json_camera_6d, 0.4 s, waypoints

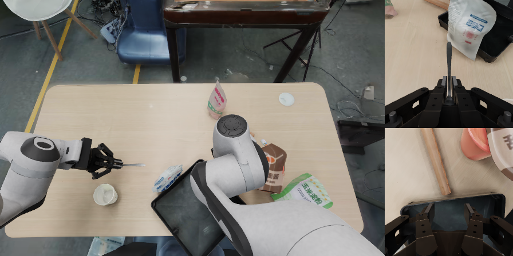R 121 151 766, 9 48 87, 60 67 -43, 46. L -277 133 776, 69 28 67, 0 92 -38, 8. Camera 903, 0 -39 -92
{"right": {"position": [0.121, 0.151, 0.766], "rotation": [0.797, -0.562, 0.223, 0.597, 0.674, -0.435], "gripper": 0.046}, "left": {"position": [-0.277, 0.133, 0.776], "rotation": [0.723, -0.266, -0.638, 0.000, 0.923, -0.384], "gripper": 0.008}}

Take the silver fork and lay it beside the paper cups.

{"right": {"position": [0.138, 0.142, 0.814], "rotation": [0.651, -0.705, 0.282, 0.747, 0.530, -0.401], "gripper": 0.047}, "left": {"position": [-0.321, 0.138, 0.840], "rotation": [0.719, -0.265, -0.643, -0.007, 0.922, -0.387], "gripper": 0.000}}
